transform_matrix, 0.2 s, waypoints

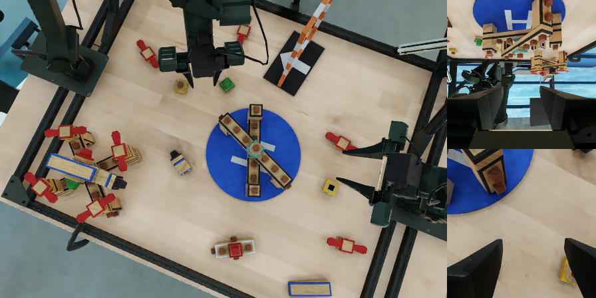R -68 -122 94, 46 19 -87, 48 -87 7, 48. L 23 225 199, 9 -87 -48, 99 10 0, 49. Camera 158 31 766, -14 -7 -99, -38 93 -1
right matrix: 0.746 0.481 0.460 -0.068 0.448 -0.874 0.187 -0.122 0.492 0.067 -0.868 0.094; gripper: 0.048
left matrix: -0.045 0.995 0.090 0.023 0.476 0.100 -0.874 0.225 -0.878 0.004 -0.478 0.199; gripper: 0.049

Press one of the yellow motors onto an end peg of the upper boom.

right matrix: 0.747 0.357 0.561 -0.084 0.328 -0.932 0.155 -0.175 0.578 0.068 -0.813 0.075; gripper: 0.050
left matrix: -0.045 0.995 0.090 0.023 0.476 0.101 -0.874 0.225 -0.878 0.004 -0.478 0.199; gripper: 0.050
